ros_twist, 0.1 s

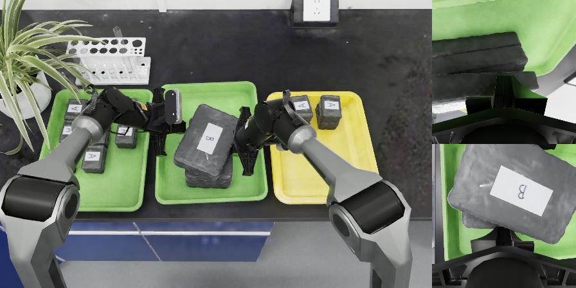R 395 -30 92, 13 31 -94, 99 3 15, 0. L 443 109 117, 25 -58 -77, 96 7 26, 0. Camera -25 6 896, 48 1 -88, 2 -100 -1

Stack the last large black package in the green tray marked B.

right_twist: {linear: {x: -0.002, y: -0.026, z: -0.006}, angular: {x: -0.04, y: 0.01, z: 0.01}}
right_gripper: {position: 0.000}
left_twist: {linear: {x: 0.006, y: 0.018, z: -0.009}, angular: {x: 0.04, y: 0.00, z: 0.00}}
left_gripper: {position: 0.000}
